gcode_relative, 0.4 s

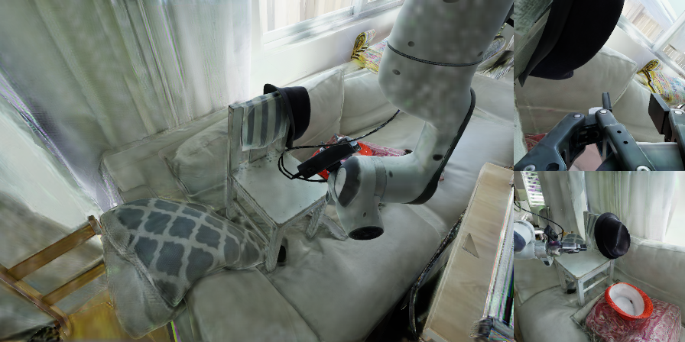R 542 -20 405, 67 -75 -4, -59 -56 58, 42. Camera 269 573 884, 52 -51 -69, -74 -67 -7

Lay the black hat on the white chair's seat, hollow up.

G91 G1 X34.9 Y38.2 Z4.8 A4.8 B-8.2 C-6.0 S41.9
